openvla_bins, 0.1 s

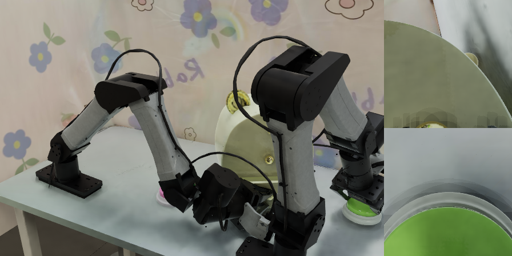R 405 176 892, 39 68 63, 64 30 -71, 69. L 176 168 896, 83 -3 56, -23 89 39, 35. Camera 549, 0 -92 -39

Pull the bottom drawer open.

128 128 128 128 128 128 164 123 127 125 127 131 128 67
